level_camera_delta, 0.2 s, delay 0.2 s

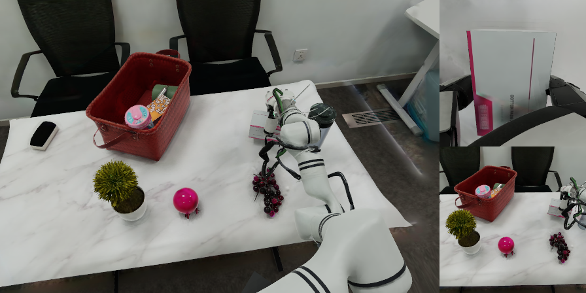R 176 770 699, 1 100 -1, 21 1 98, 72, tips 46 40 153, 45 138 164, 17 89 88, 0 92 82, -18 95 79. Camera 849, 0 79 61, 100 0 0

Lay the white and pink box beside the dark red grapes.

R484493485501491500457
